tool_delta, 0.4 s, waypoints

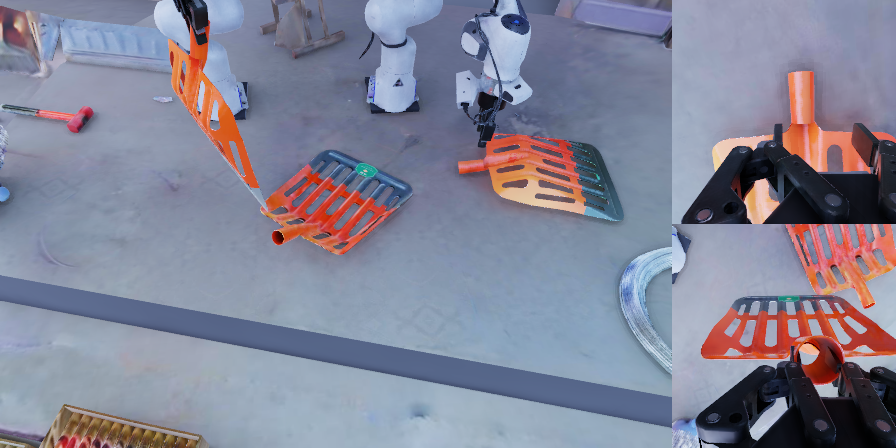R -274 474 868, 3 100 5, 57 2 -82, 29. L 425 873 1028, 1 100 -1, 15 1 99, 66. Camera 1011, 0 78 63, 100 0 0

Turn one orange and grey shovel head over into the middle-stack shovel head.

R524505485497494504471 L503494510499502496501
